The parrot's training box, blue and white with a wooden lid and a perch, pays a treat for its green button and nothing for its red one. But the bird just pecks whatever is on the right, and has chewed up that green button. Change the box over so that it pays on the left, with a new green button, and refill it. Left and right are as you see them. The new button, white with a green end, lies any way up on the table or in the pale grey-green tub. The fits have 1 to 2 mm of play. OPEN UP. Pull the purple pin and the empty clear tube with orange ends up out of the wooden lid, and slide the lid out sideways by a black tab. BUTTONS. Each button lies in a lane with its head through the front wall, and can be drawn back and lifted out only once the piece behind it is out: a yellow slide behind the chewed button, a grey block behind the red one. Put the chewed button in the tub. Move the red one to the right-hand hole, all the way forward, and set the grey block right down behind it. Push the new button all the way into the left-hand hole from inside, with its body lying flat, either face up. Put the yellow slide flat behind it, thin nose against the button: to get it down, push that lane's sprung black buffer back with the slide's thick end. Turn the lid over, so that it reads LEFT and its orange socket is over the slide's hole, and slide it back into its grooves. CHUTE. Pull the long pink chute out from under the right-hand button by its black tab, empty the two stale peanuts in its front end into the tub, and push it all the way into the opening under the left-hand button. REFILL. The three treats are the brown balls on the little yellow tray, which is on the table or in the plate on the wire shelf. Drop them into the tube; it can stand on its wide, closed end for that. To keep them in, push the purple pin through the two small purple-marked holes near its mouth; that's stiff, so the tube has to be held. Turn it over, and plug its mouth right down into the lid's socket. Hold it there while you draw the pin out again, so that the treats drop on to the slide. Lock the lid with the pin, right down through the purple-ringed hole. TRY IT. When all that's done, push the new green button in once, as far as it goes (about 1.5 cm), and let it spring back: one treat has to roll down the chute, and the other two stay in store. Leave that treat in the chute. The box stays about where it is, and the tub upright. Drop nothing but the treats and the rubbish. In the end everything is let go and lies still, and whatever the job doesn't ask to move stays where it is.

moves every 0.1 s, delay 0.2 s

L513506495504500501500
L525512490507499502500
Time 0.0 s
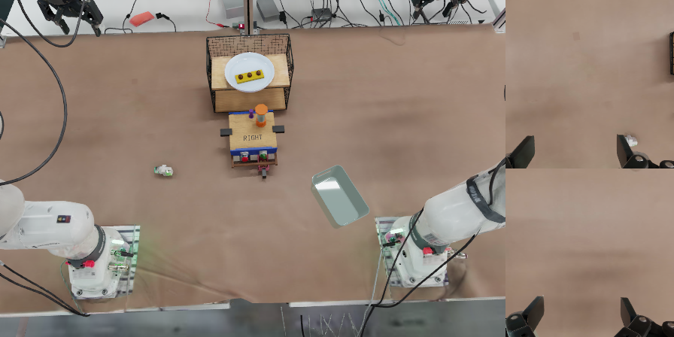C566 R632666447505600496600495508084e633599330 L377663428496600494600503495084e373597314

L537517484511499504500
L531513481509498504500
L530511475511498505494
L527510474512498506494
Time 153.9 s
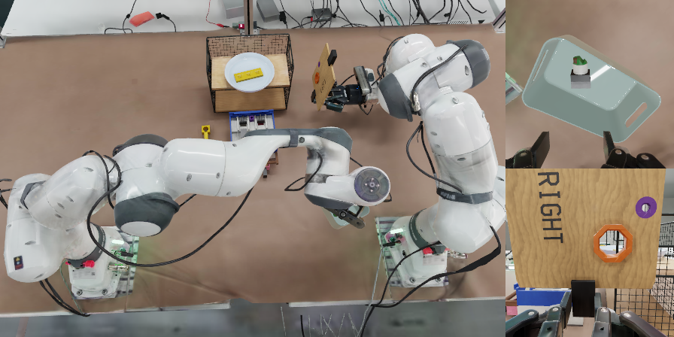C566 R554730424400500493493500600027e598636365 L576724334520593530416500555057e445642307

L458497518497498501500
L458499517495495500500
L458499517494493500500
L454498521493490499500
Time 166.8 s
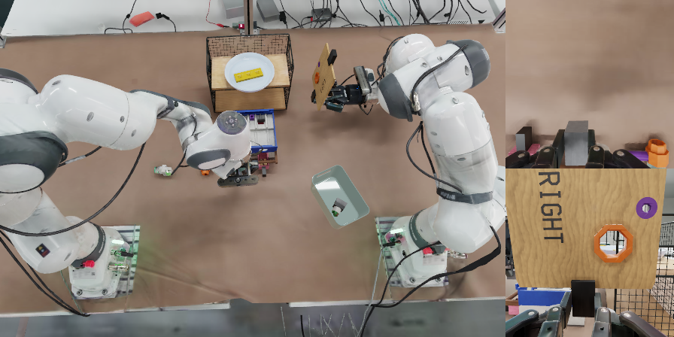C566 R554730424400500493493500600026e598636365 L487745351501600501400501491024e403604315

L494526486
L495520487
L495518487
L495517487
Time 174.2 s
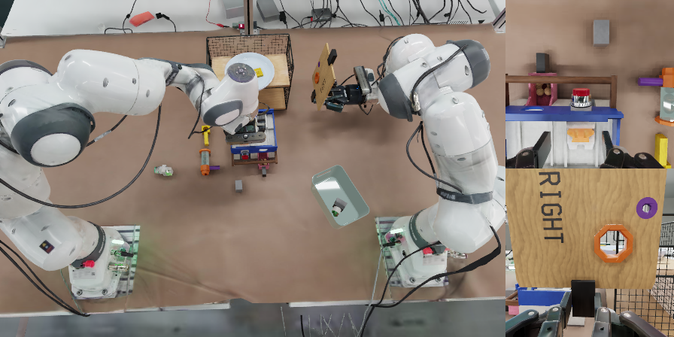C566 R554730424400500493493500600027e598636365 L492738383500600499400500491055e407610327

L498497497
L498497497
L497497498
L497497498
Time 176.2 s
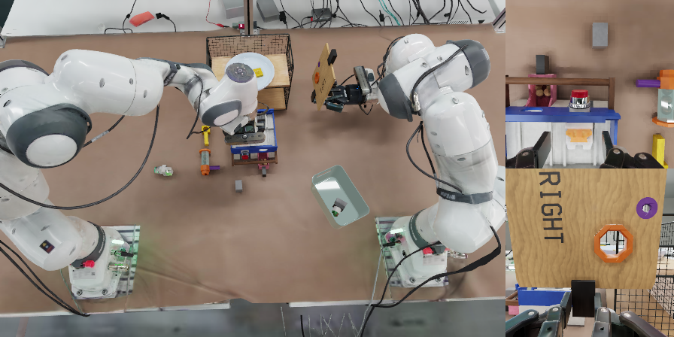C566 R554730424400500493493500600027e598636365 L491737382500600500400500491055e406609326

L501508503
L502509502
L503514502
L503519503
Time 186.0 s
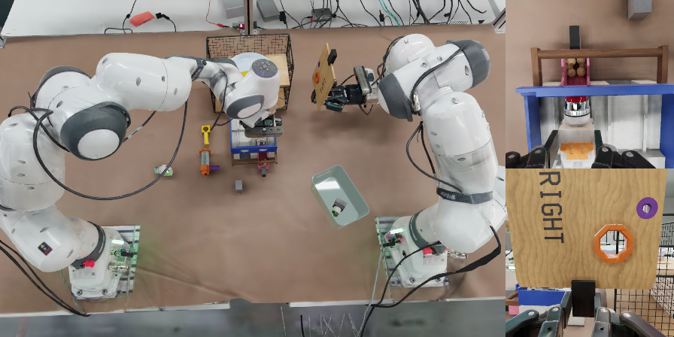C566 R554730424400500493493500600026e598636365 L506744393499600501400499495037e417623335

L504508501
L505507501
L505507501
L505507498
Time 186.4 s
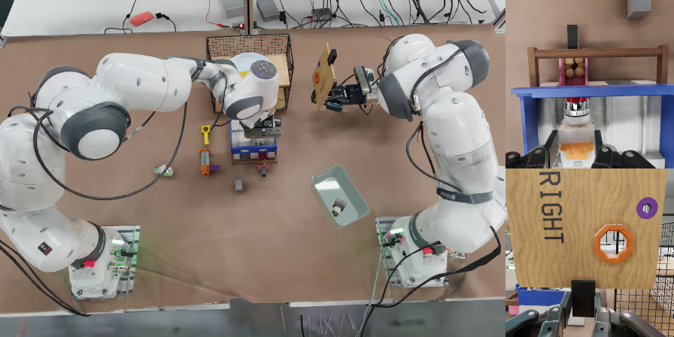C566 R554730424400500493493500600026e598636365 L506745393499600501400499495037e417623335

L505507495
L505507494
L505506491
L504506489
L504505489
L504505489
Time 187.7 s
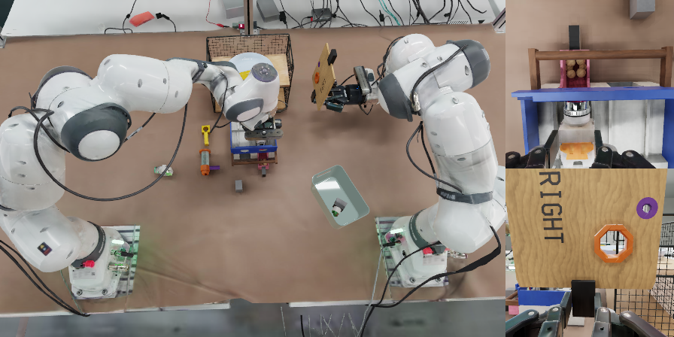C566 R554730424400500493493500600026e598636365 L506746392500600502400500495037e417623335

L502503493
L501503494
L501503494
L501503494
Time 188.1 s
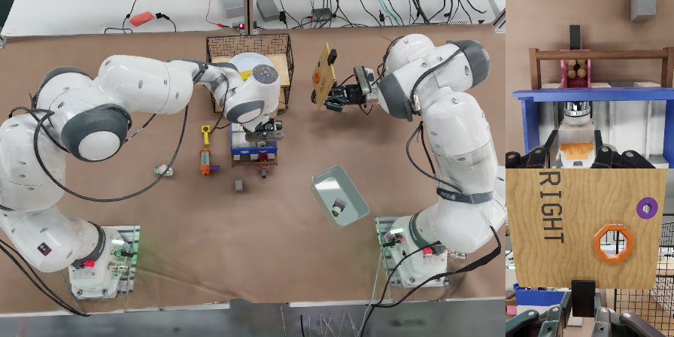C566 R554730424400500493493500600026e598636365 L507746391499600502400500495037e417623335

L501503494
L501503494
L501503495
L501503495
L501503494
L501503494
L501503494
L500501496
L499498497
L498496498
L497494499
L497494499
L497494499
L499494500
L500494501
L501494502498501500490
L503494503
L503494503
L503494503
L503494503
L503494503
L503495503
L503496503
L502498503
L501500503
L500502503
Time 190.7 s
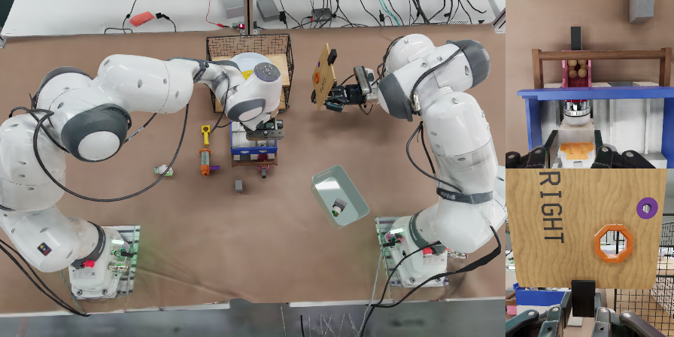C566 R554730424400500493493500600026e598636365 L507744391499600501400499496037e417623335

L500503503
L500503502
L501503501
L501503501
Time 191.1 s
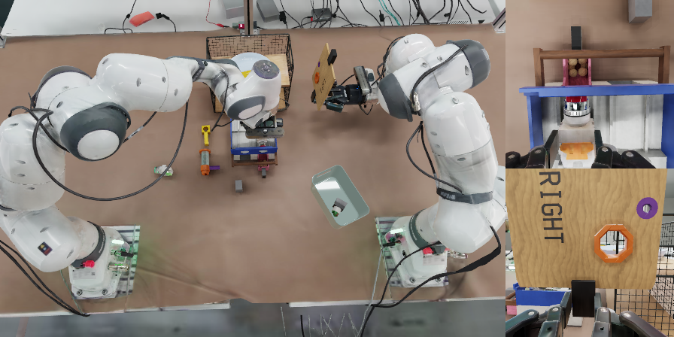C566 R554730424400500493493500600026e598636365 L507744391499600500400499496037e417623335

L501503501
L501503501
L501503501
L502502501
L502501501
hold
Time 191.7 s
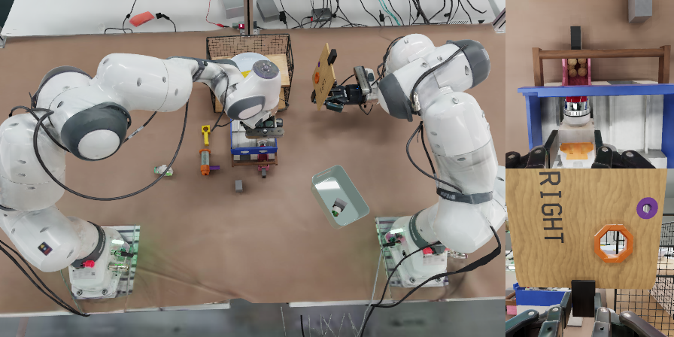C566 R554730424400500493493500600026e598636365 L507744391499600500400499496037e417623335

hold
hold
hold
hold
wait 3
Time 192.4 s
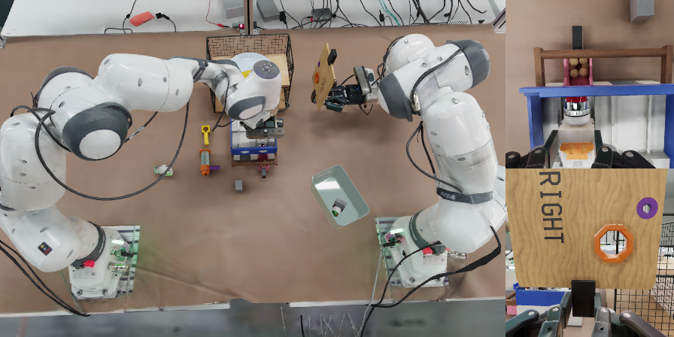C566 R554730424400500493493500600026e598636365 L508744391500600500400500496037e417623336

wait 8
L499501500
L499503500
L499504500
L499506500
L499507500
L499508500
L499507500
L498505501
L498504501
L498503501
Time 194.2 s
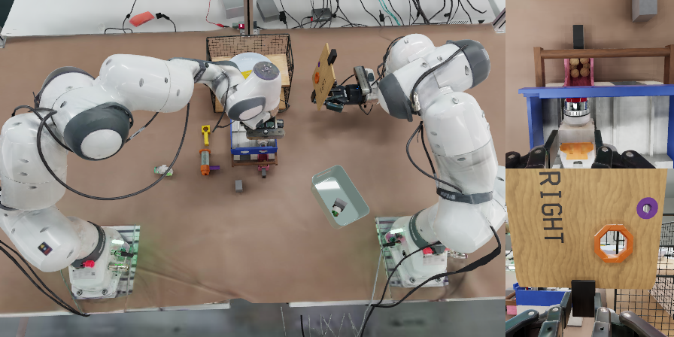C566 R554730424400500493493500600026e598636365 L508746391500600500400500496037e418624336

L498502498
L498502494
L498501493
L498501491
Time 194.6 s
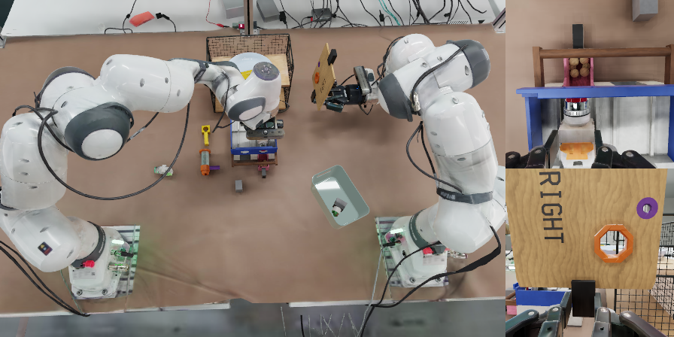C566 R554730424400500493493500600026e598636365 L508746391500600499400500496037e418624336

L496500490
L495500491
L495499493
L494498494
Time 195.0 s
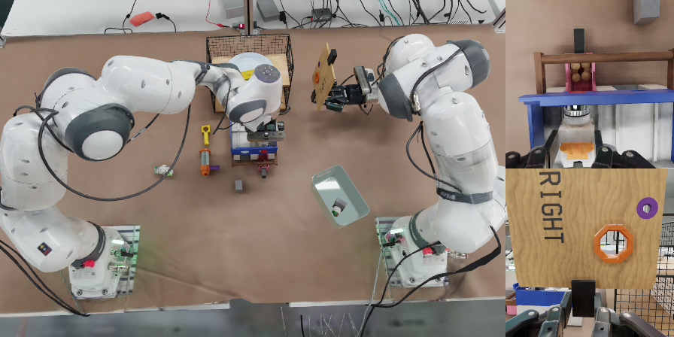C566 R554730424400500493493500600026e598636365 L509747390500600499400500497037e418624336

L494498495
L494498495
L494498495
L494498495
L494498495
L494498495
L495498495
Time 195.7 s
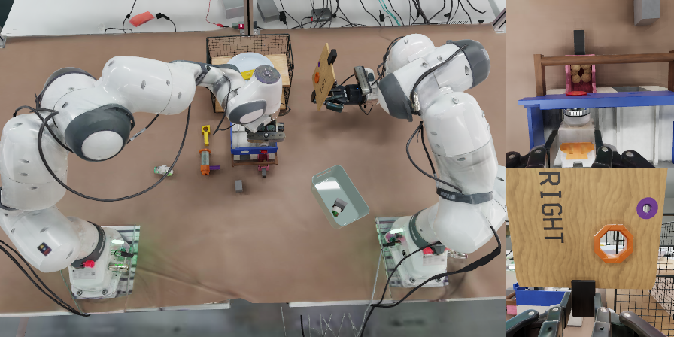C566 R554730424400500493493500600026e598636365 L509747389500600500400500497037e418624336

L496498497
L497498500
L498497502
L499498503
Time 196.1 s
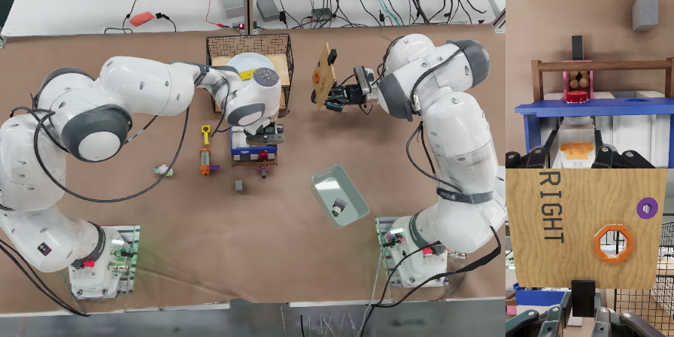C566 R554730424400500493493500600026e598636365 L508747387500600500400500496037e418623335

L499498503
L499498503
L499498503
L499498503
L499498503
L499498503
L499498503
L499498503501500501514
L500498503501500501514
L500499501500500500514
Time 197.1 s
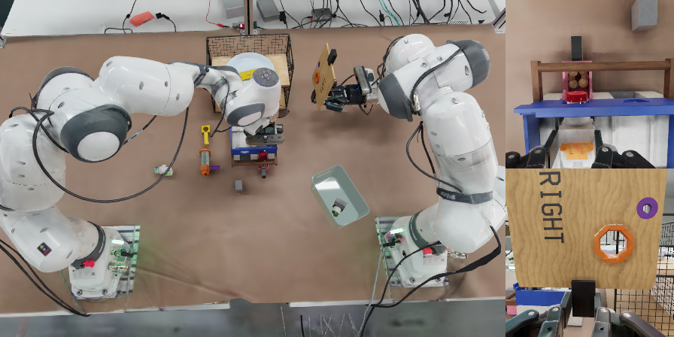C566 R554730424400500493493500600026e598636365 L507747387500600500400500496037e418622334

L501500500500500500510
L503502498
L503504496
L503505496
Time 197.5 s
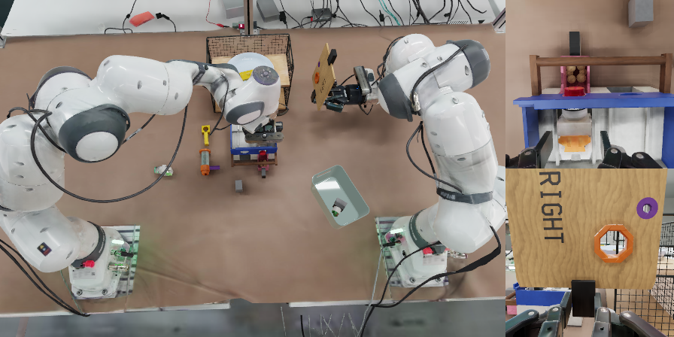C566 R554730424400500493493500600026e598636365 L507745389499600501400499496051e417622334

L503505496
L503505496
L503505497
L503504498
L503504499
L503503500
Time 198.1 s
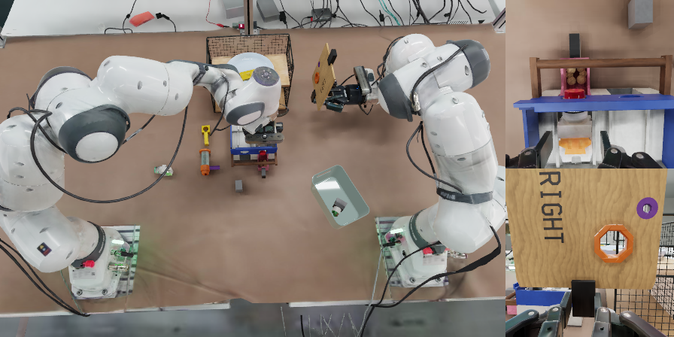C566 R554730424400500493493500600026e598636365 L507746388499600501400499496051e417622334

L503479500
L503456500
L494443487
L482437472
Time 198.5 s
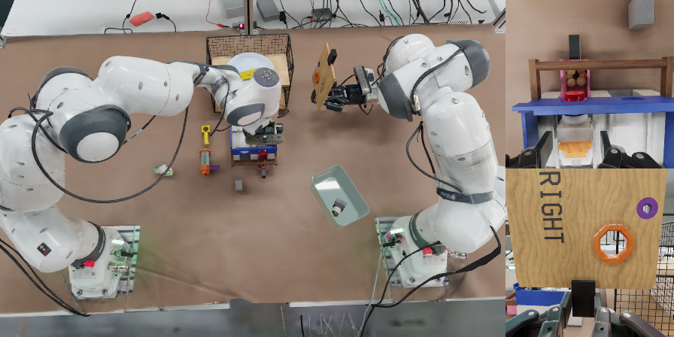C566 R554730424400500493493500600026e598636365 L507745388499600501400499496051e417621333

L472451460498498500500
L464469451498497500500
L459484449498497500500
L459493450498496500495
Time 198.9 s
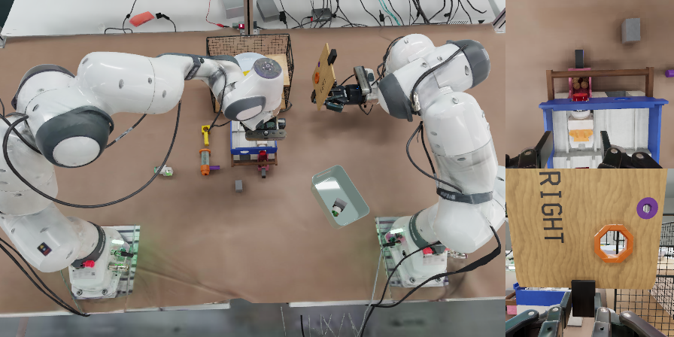C566 R554730424400500493493500600026e598636365 L507732382499600502400499497051e413615328

L462495452498496499495
L464495453499496498495
L466497454499497497500
L466499454499497497500
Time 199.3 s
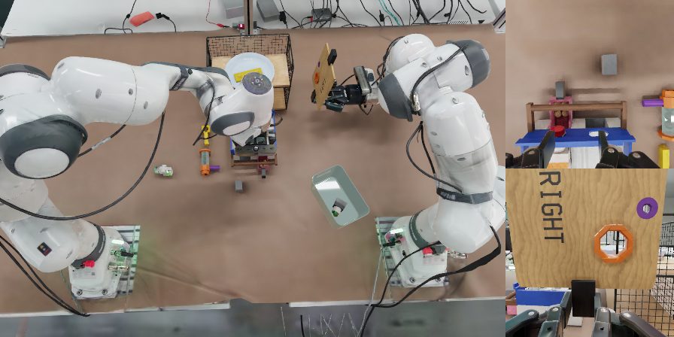C566 R554730424400500493493500600026e598636365 L498731368497600501400497495046e407607320

L466500455500497498500
L471511463500496498500
L477519470500496498500
L482524477500496497500
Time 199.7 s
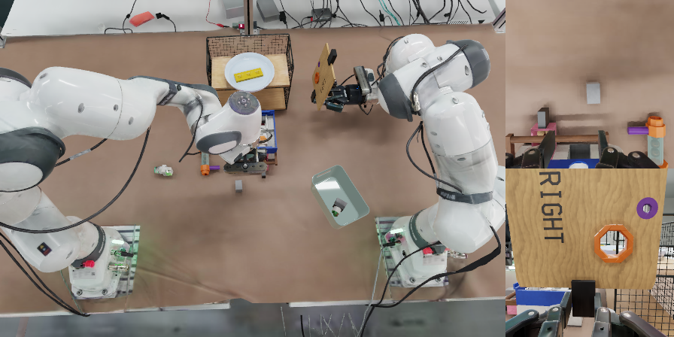C566 R554730424400500493493500600026e598636365 L491734355497600500400497494046e402603314

L488519485499497497500
L493517492500498498500
L497516497
L501516499
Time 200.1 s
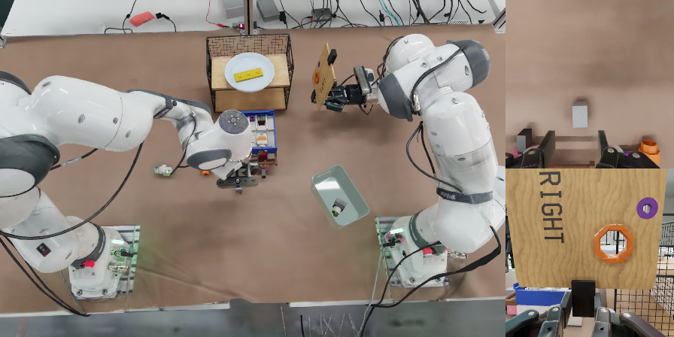C566 R554730424400500493493500600026e598636365 L485741348498600500400498492046e401602312

L502516500
L502515502
L501513503
L501512504
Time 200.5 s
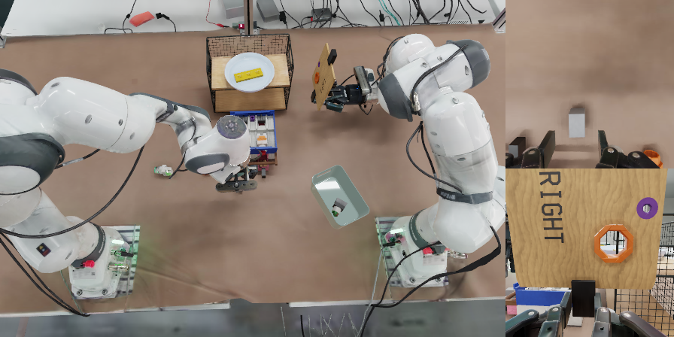C566 R554730424400500493493500600026e598636365 L485745347499600499400498491046e403603314

L501511505
L501511505
L501508505
L501505504
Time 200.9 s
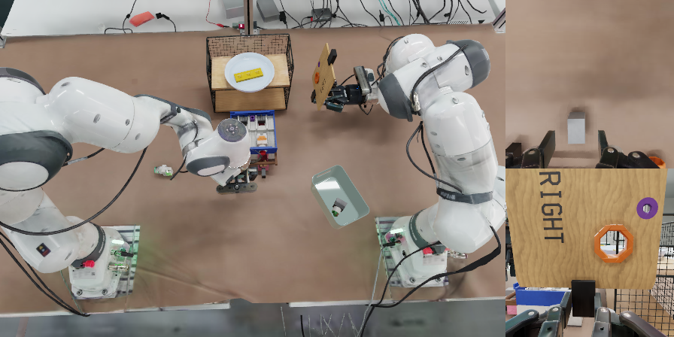C566 R554730424400500493493500600026e598636365 L485749346499600498400498491046e404604315

L501502504
L501501505
L501500505
L501500505
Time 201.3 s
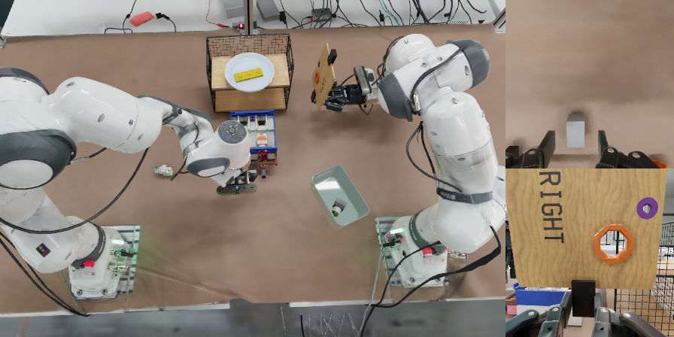C566 R554730424400500493493500600026e598636365 L485750346498600498400498491046e405605316

L500500504
L500501502
hold
hold
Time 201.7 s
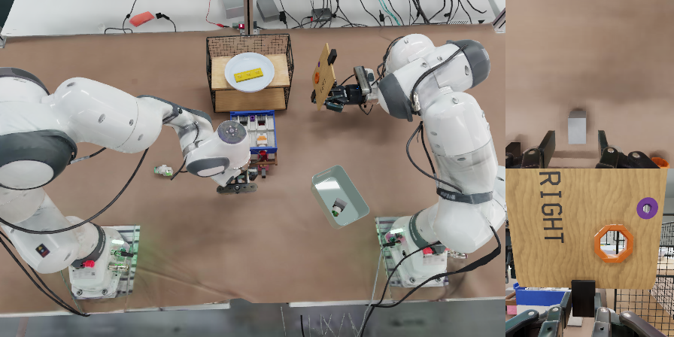C566 R554730424400500493493500600026e598636365 L485750347499600500400499491046e405605316

L500502502
L500504504
L500506504
L501508502
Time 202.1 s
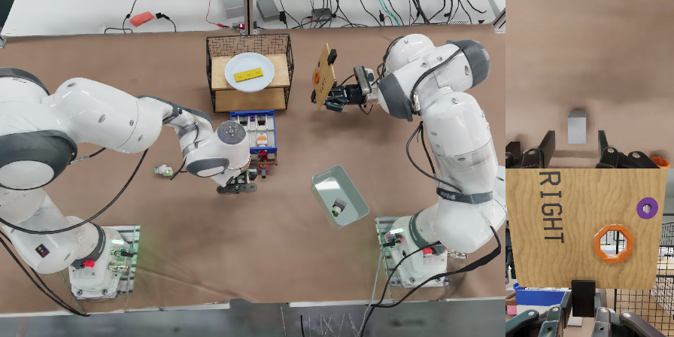C566 R554730424400500493493500600026e598636365 L485750348499600500400499491046e406605316

L501512501
L502516500
L502513500
L502513500
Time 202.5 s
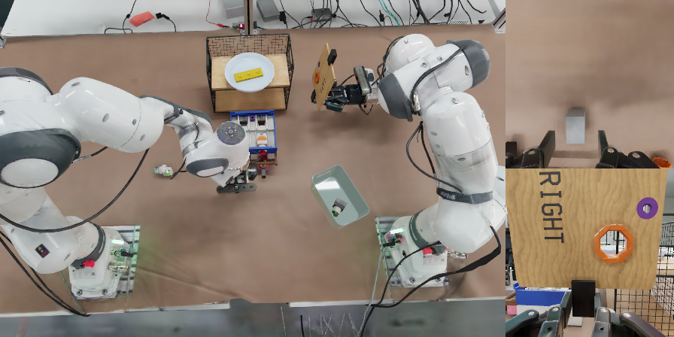C566 R554730424400500493493500600026e598636365 L485753348499600501400499491046e407606317

L503512501
L503511501
L503508501
L504507501
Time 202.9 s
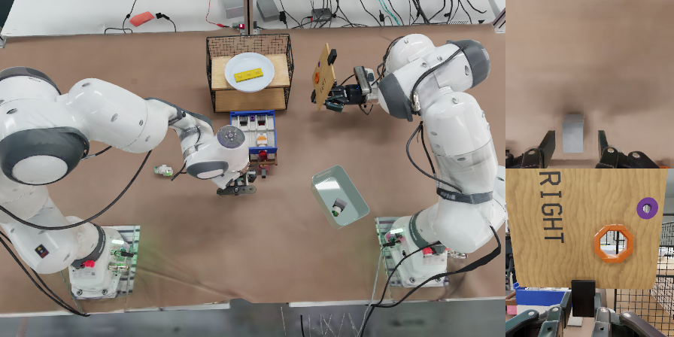C566 R554730424400500493493500600026e598636365 L484757348499600500400499491046e409608319

L504507502
L504508502
L504509503
L505507502
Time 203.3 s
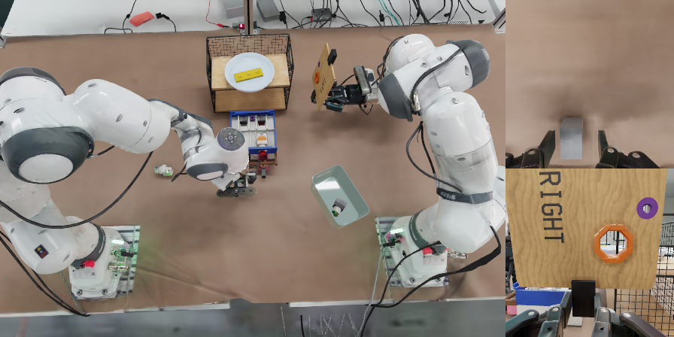C566 R554730424400500493493500600026e598636365 L484759348499600500400499491046e410609320

L505505502
L505502503
L506500503
L506500503
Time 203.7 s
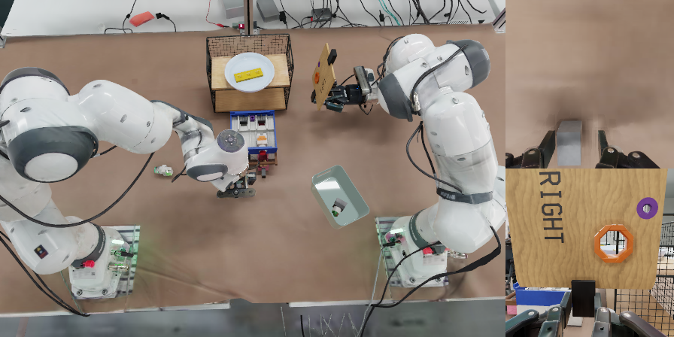C566 R554730424400500493493500600026e598636365 L484761347499600500400499491046e411610321

L506499503
L505500503500500499460
L503501502499500500460
L502501501499500500460
L500501501499500500470
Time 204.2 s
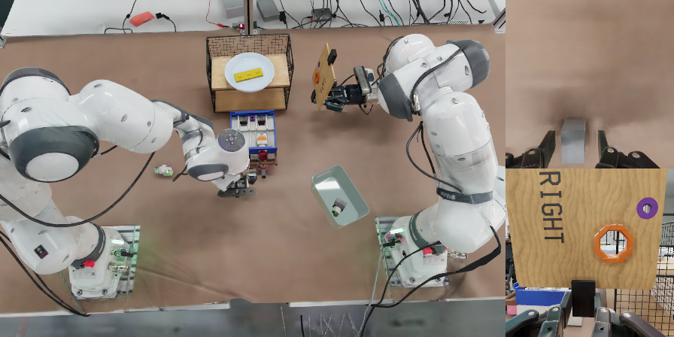C566 R554730424400500493493500600026e598636365 L485761348500600500400500491038e411610321

L499501500499500500477
L498501500499500500477
L498501500499500500477
L498501500
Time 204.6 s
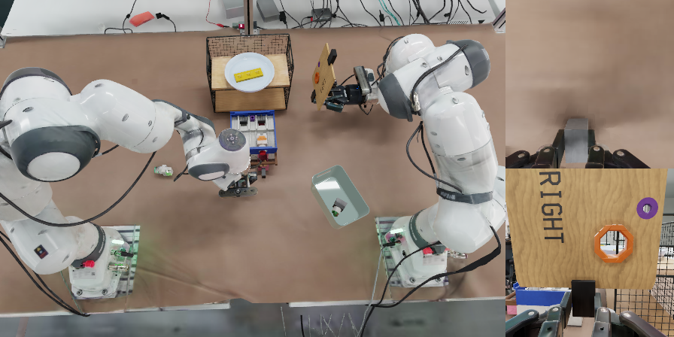C566 R554730424400500493493500600026e598636365 L486761348500600500400500491024e411610321

L498501500
L498501499
L499501499
L499501498
L499501498
L499501498
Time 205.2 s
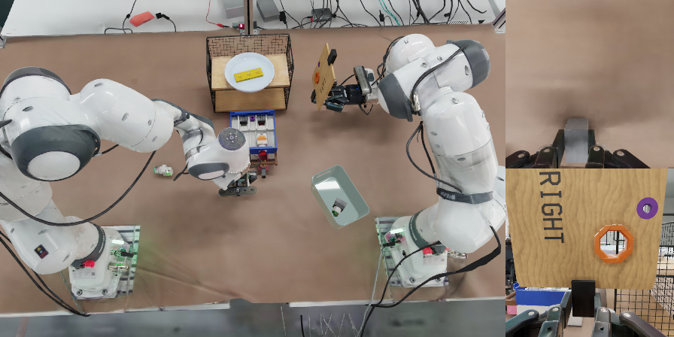C566 R554730424400500493493500600026e598636365 L485761349500600500400500490024e411610321

L499501498
L499501498
L499501497
L499501497
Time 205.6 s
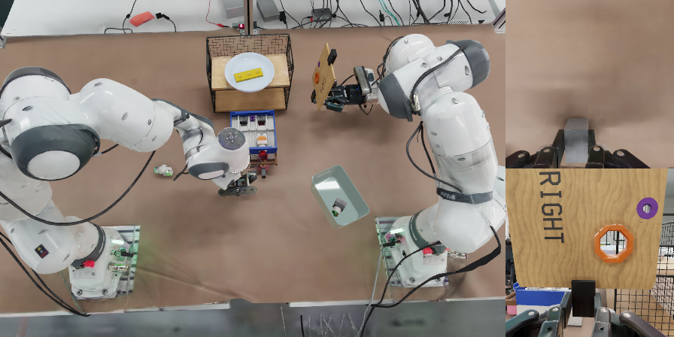C566 R554730424400500493493500600026e598636365 L485761349500600500400500491024e411610322

L499501497
L499501497
L499501497
L499501497
L499501497
L499501497
L499478498
L500454498
L500431501
L502411508503501500490
L500422510504501500490
